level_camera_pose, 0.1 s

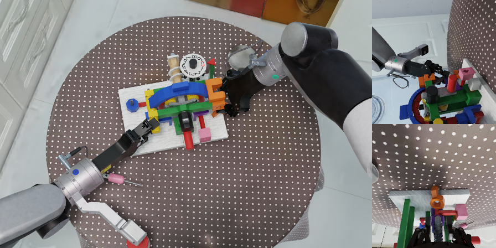R 76 1006 389, -53 84 -11, 19 -1 -98, 26. L -67 953 315, 74 13 65, -16 99 -3, 16. Camera 1075, 0 95 32, 100 0 0
R519752347447584489519499402026 L483738329574513565484599497016

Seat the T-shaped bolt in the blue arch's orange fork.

L483738329575513565485599497000
